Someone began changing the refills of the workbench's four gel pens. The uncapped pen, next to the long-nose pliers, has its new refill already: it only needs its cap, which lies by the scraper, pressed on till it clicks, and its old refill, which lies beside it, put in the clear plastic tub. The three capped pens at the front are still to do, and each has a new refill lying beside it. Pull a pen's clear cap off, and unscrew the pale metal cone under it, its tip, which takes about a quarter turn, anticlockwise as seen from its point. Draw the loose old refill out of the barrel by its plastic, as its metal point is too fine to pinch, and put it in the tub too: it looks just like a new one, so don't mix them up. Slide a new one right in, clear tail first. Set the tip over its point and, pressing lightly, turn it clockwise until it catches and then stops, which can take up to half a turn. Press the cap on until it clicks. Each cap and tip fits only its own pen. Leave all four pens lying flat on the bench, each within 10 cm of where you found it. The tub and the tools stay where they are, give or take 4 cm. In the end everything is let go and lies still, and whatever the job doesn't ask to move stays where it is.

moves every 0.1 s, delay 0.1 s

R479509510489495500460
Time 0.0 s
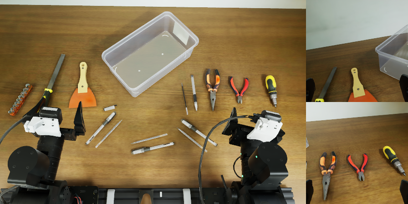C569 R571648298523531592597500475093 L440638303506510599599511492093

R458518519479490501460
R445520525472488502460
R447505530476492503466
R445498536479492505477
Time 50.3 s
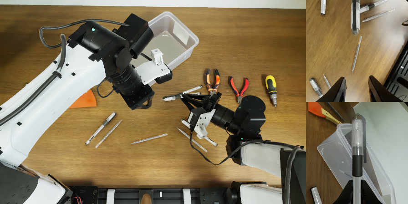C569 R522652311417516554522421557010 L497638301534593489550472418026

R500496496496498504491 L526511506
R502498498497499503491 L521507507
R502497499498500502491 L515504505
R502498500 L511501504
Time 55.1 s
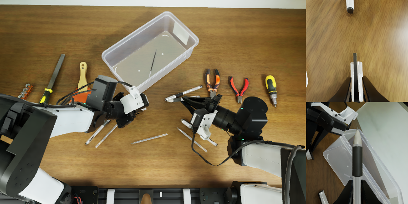C569 R522651309416515551524425561010 L491683311565572525536500407011

L494506491
L495504493
L497502497
hold
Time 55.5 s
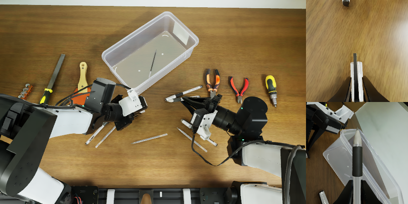C569 R522651309416515551524425561010 L490685310565572524535499406011

hold
hold
L500500500500500500518
L500499500500500500518
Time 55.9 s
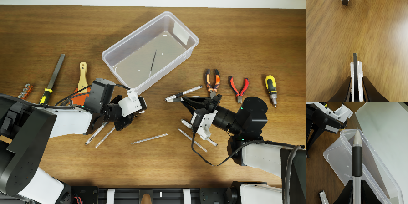C569 R522651309416515551524425561010 L490685309566572523535499406013

L500499500500500500513
hold
hold
hold
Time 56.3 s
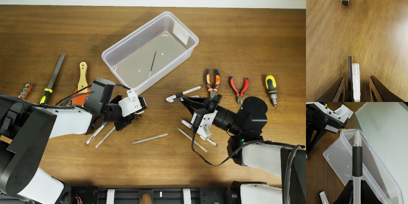C569 R522651309416515551524425562010 L490685309566572523535499406028

L500497500
L500495500
L500488500
L500480501
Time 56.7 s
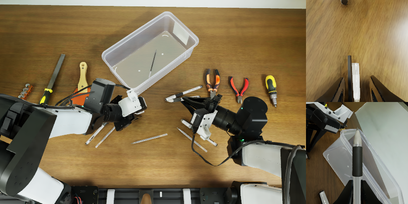C569 R522651309416515551524425562010 L489685309565572522535498406028

L504466503502499497494
L508454506504498495494
L515443505504497491500
L521438503503495489500
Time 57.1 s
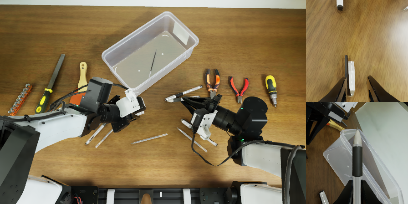C569 R522651309416515551524425562010 L489678306566572522535497406023

L526434498501494486500
L530432493499493484500
L532431492498492482500
L532431491497492482500
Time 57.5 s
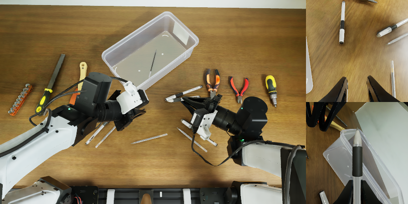C569 R522651309416515551524425562010 L495659305573563527539495408023

L530445494496492484500
L528458499496492487500
L524477506497493492500
L521486510498494496500
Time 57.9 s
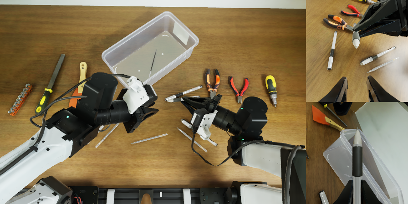C569 R522651309416515551524425562010 L504646301581552528541486410023

L521495513499495498500
L521500514500496499500
L516498512500496499500
L510494509500497499500
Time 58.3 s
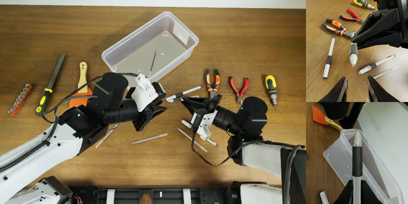C569 R522651309415515551524425562010 L509647302581551529542483411023

L507490508501497499500
L507488508502497499500
L507489507502498499500
L507490506502498499500
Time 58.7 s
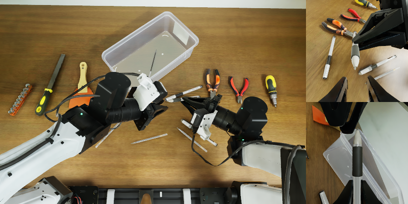C569 R522651309415515551524425562010 L510646303581551529543483411023

L505493505
L502497503
L501498502
hold
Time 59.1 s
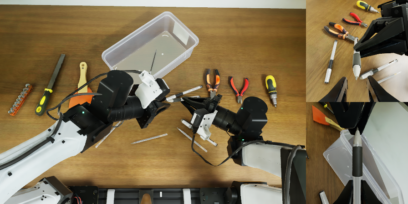C569 R522651309415515551524425562010 L511645304580551531545484412023

hold
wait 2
R499501500 L503501501
R499503499 L505503502
R499503499 L504503501
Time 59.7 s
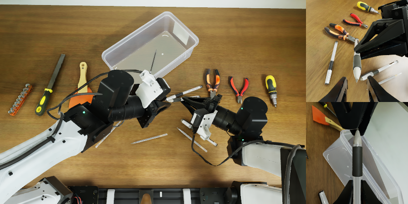C569 R522651309415514551524425561010 L512645305581550531544484412023

R499503499 L504504501
L505503502
L504503502
L501502501
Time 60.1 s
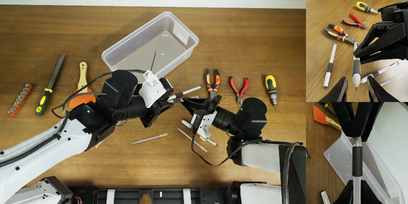C569 R522652309415515551524425561010 L514646305581550531544484412023

hold
hold
hold
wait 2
L500500500500500500478
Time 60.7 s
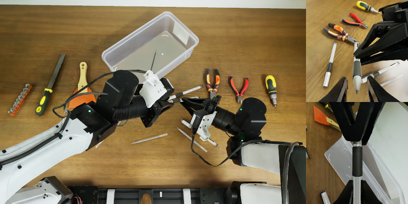C569 R522652309415515551524425562010 L514646305580551531544484412023

L500500500500500500478
L500500500500500500494
L500500501500500500494
L500500501500500500494
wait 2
L499500500486491494494
L499500500472483488494
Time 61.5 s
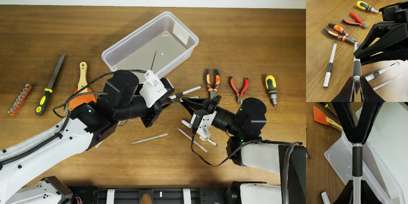C569 R522652309415515551524425562010 L514646305580551531545483412007

L499500500460476483494
L499500500455472480494
L499499500452471479494
L498500499451470479494
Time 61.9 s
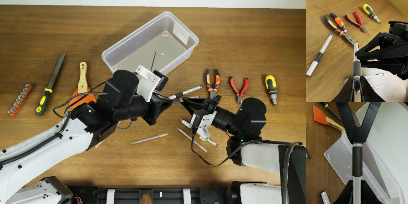C569 R522652309415515551524425561010 L514646306580551531558443442007

L498500499450470479494
L498499499450470478494
L498499499450470478494
L498499499449470478494
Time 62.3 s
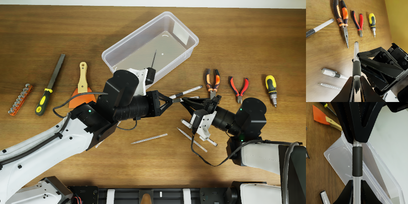C569 R522652309416515551524425561010 L514646306580551531556418488007

L498499498449470478494
L498499498449470478494
L499499497463479484494
R499499499 L499499497477487490494
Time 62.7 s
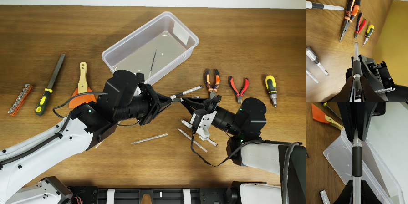C569 R522652310416515552525425561010 L514646306580551532536417542007

R498499498 L496496496489494495494
R498499498 L492495495494497497494
R498499498 L489493493497499498494
L488491492
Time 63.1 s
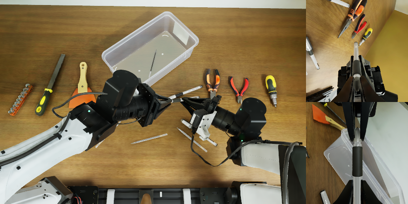C569 R522652309416515552524425561010 L513646306580551531527422556007

L487491492
L486492491
L489496492
L491501493
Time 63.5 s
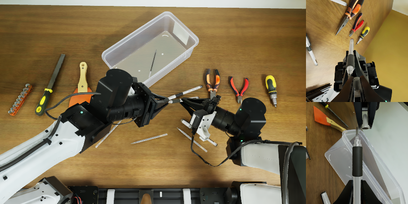C569 R522652309415515551524425562010 L511642305581549532526421556007

L493506493
L493506494
L493506494
L493506494
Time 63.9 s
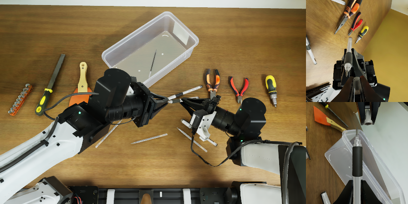C569 R522652309415515551524425562010 L511642305581549532525421556007

L494506494
L496506495
L498504497
L499502499
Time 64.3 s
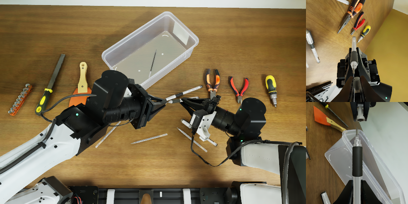C569 R522652309415515551524425562010 L509643303581550531526422557007

hold
hold
L481516490493497513494
L462532480486494526494
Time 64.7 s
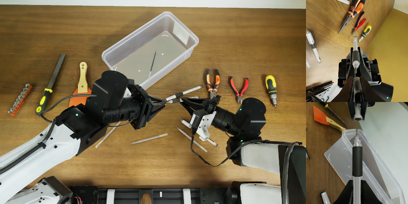C569 R522652309415515551524425562010 L507647300578556527531427562007

L453534481486491532494
L452527490490490534494
L451526493492490535494
L450530493491490537494
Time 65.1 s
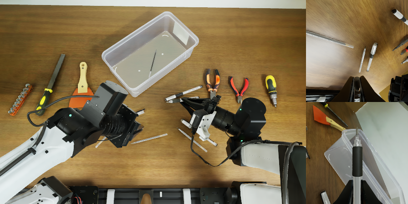C569 R522652309415515551524425562010 L491660289552584514548458577007

L450535492489490539494
L450538492488490540494
L465535498493492529494
L478532504499494519494
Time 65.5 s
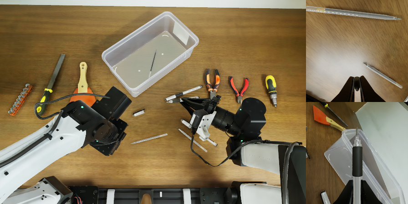C569 R522652309415515551524425562010 L473673282513599499552494585007

L489529506502496511494
L492531502502497508494
L494526501501498506494
L495521500500499505494
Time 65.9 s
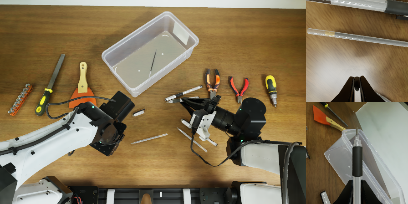C569 R522652309415515551524425562010 L470681283504600499550498587007

L497513500500499504494
L497508501501499504494
L497506501501499504494
L498505502501499504494
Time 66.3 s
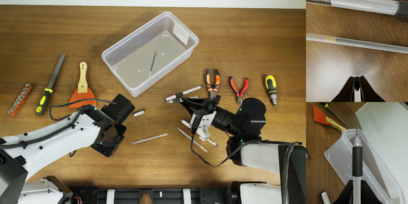C569 R522652309415515551524425562010 L470684282503600499550499587007

L498505502501499504494
L498505502501498504494
L499504502501499503494
L499502502
hold
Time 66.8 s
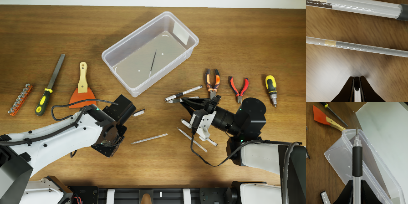C569 R522652309415515551524425562010 L469686283500600499550500587007

hold
hold
hold
L501499500500500499521
L501499500500500499521
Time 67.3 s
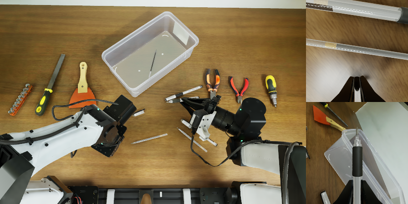C569 R522652309415515551524425562010 L469686283499600500549501587010

L501499500500500499514
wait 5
L501494500
L501488500
L502477502
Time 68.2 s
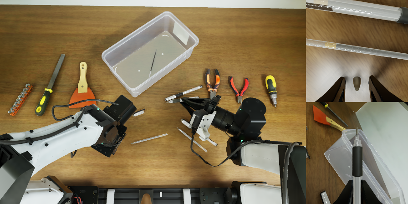C569 R522652309415515551524425562010 L469686283499600500549501587027

L504467504
L512463510504511498494
L517464513504523498494
L522467515504536499500
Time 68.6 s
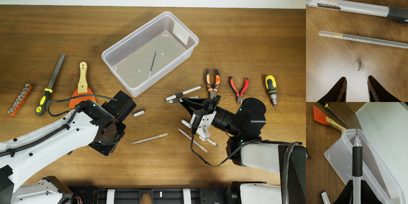C569 R522652309415515551524425562010 L470676283499600499555501584021

L523469516504544499500
L524472516504549500500
L522475515503552502500
L522476514503554503500
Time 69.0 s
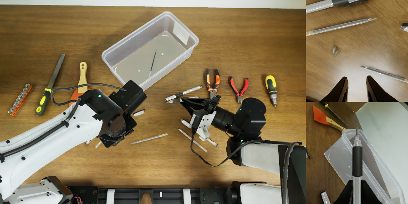C569 R522652309415515551524425562010 L477667287502600503581497558021

L522476515503554502500
L522475515503554502500
L522476515503555502500
L523476514503555502500
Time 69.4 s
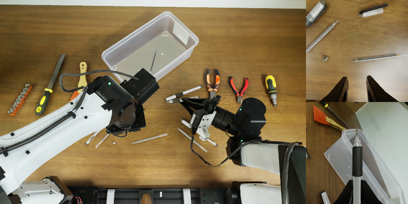C569 R522652309415515551524425562010 L485659292503600505599496511021

L524476513503555502500
L524476513503555502500
L525476513503555502500
L525476513503555501500
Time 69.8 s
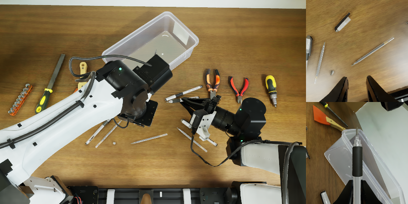C569 R522652309415515551524425562010 L493650297505600506589499455021

L525476513502555501500
L525480511502555501500
L526484511502554501500
L525493509501539501500
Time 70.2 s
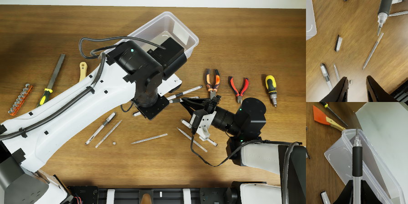C569 R522652309415515551524425562010 L499644301506600506561501421021

L525499508500525500500
L524506507499513500500
L523510506499508500500
L516508503499505500500
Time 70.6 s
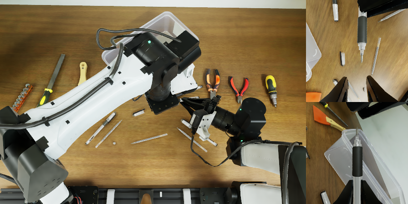C569 R522652309415515551524425562010 L507644304507600505540502408021

L509503500498504500500
L506499501499503499500
L506498501
L505500500
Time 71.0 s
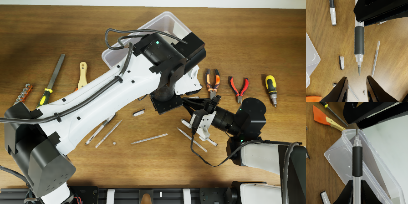C569 R522652309415515551524425562010 L508645304506600505539502408021

L505500500
L504500499
L502500499
hold
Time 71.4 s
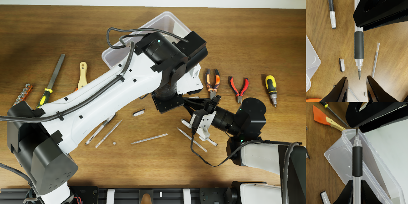C569 R522652309415515551524425562010 L510645304507600505537501407021

hold
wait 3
R501499501 L502502501
R501498502 L504503502
R501498502 L506504503
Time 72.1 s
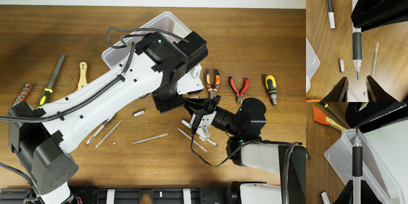C569 R522652309415515551524425562010 L510645304508600504536501407021

R501498503 L506504503
R501498503 L504503502
R501498503 L502501501
R501498503
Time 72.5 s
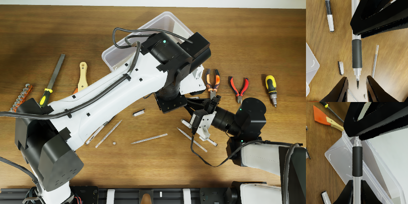C569 R522652309415515551524425562010 L511646305507600503536501407021

R501498503
R501498502
R500499501
hold
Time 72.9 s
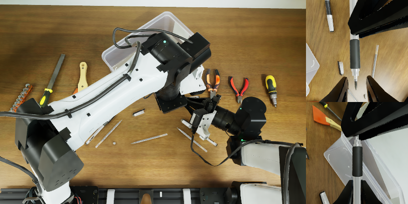C569 R522652309415515551524425562010 L512646305507600503536501407021

hold
L500500501500499500479
L500500501500499500479
hold
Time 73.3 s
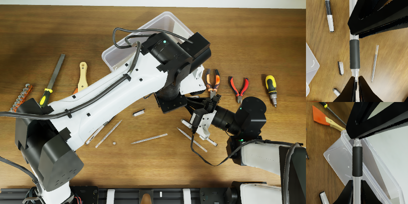C569 R522651309415515551524425562010 L511646305507600504536501407003

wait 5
L496498499
L492496497
L486492494
L480488491
L473482487
R501501502 L467478485
